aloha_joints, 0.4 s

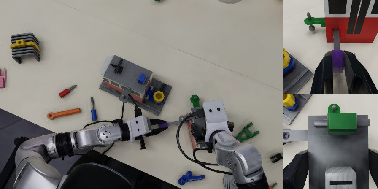R joints -60 -73 37 -16 104 70 -21, 299 -148 112, 42 28 -86, 57 -82 1, 68. L joints -18 33 -47 -17 -27 13 0, 257 -43 46, 56 -79 -25, -82 -57 -1, 14. Camera 105 -42 946, 23 10 -97, 40 -92 0
[-0.308, 0.573, -0.827, -0.295, -0.478, 0.228, -0.007, 0.17, -1.045, -1.280, 0.650, -0.274, 1.818, 1.228, -0.373, 0.82]

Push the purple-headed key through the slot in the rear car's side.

[-0.330, 0.542, -0.829, -0.259, -0.483, 0.235, -0.011, 0.00, -1.055, -1.273, 0.658, -0.261, 1.814, 1.246, -0.359, 0.33]
